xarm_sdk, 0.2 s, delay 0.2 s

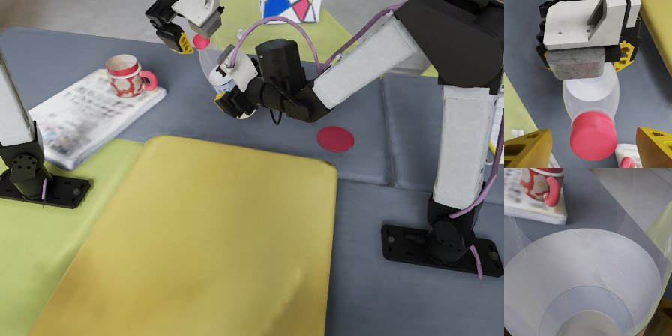R 271 43 128, 57 75 -33, 80 -44 40, 66. L 235 93 256, 26 -32 -91, -78 48 -39, 58. Camera -353 -117 558, 66 12 -74, 18 -98 0
right.set_servo_cartesian([271.2, 43.1, 127.7, 129.2, -58.9, 107.7])
right.set_gripper_position(594)
left.set_servo_cartesian([234.9, 92.7, 256.3, -156.7, -7.0, -124.7])
left.set_gripper_position(520)

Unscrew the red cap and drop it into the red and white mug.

right.set_servo_cartesian([271.3, 43.1, 127.7, 129.1, -58.9, 107.7])
right.set_gripper_position(225)
left.set_gripper_position(0)
